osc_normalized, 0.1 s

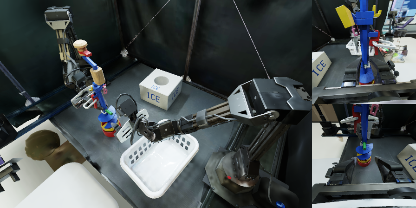R -142 5 154, 1 94 -35, 100 -1 1, 57. L -144 90 177, 3 -100 -9, -100 -3 0, 18. Camera -345 -354 654, 54 42 -73, 62 -79 0

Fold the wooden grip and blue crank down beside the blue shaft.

[0.000, 0.000, 0.000, 0.000, 0.000, 0.000, -0.89, 0.000, 0.000, 0.000, 0.000, 0.000, 0.000, 1.00]
